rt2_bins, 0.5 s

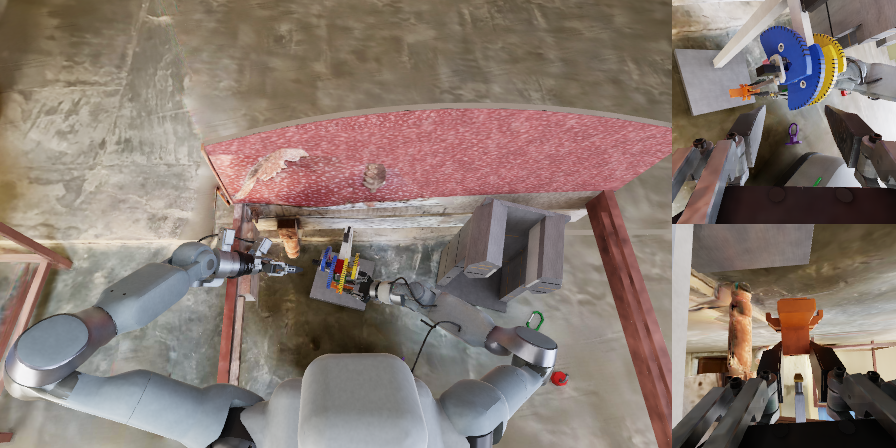R 417 4 184, 26 83 -49, -96 29 -1, 22. L 396 142 466, 13 -75 -65, -40 -64 66, 52. Camera 53 30 1549, 40 -1 -91, -1 -100 0

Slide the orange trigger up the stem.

0 127 129 128 128 128 130 255 128 128 128 128 128 128 130
